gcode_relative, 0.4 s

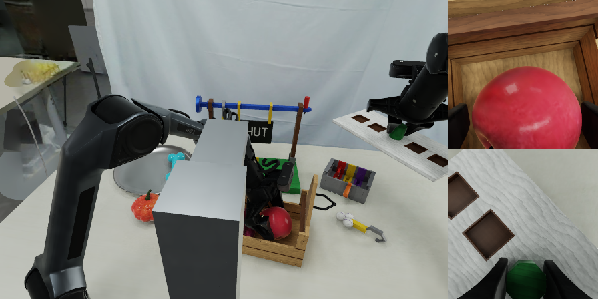R 422 -289 264, 50 -5 -86, -9 -100 0, 26. L 295 -46 57, -10 -49 -86, -98 20 0, 90. Camera -176 -22 566, 81 17 -56, 20 -98 0

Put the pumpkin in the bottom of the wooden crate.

T1 G91 G1 X0.0 Y0.0 Z0.0 A0.0 B0.0 C0.0 S12.8
T2 G91 G1 X6.0 Y36.0 Z51.9 A1.1 B-0.9 C0.9 S90.4
